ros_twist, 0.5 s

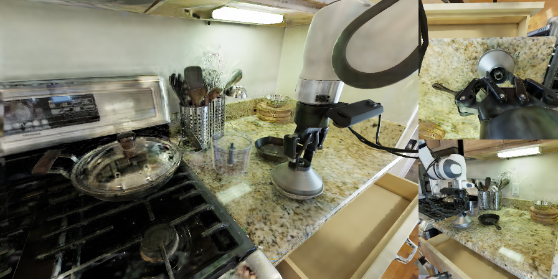R 422 107 86, -4 -1 -100, -1 100 -1, 56. Camera 202 502 355, 78 -42 -46, -47 -88 -1

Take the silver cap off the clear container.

twist: {linear: {x: 0.001, y: 0.000, z: -0.001}, angular: {x: 0.00, y: -0.01, z: 0.00}}
gripper: {position: 0.016}
